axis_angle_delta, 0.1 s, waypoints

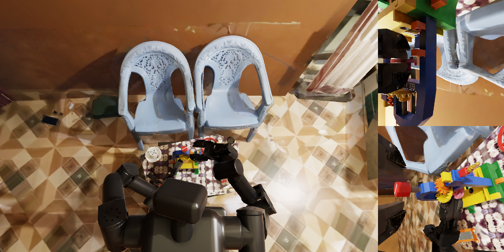R 390 -30 335, 23 70 -67, -96 30 -2, 46. L 380 42 145, 86 -51 -2, 1 -1 100, 7. Camera 35 -27 1405, 43 2 -90, 2 -100 -1

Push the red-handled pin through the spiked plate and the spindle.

right position: -2.5 -3.3 -3.7; rotation: -0.86 -0.05 0.50 12.1; gripper: 4.6
left position: 0.0 0.0 0.0; rotation: 0.64 0.31 -0.70 0.6; gripper: 0.0
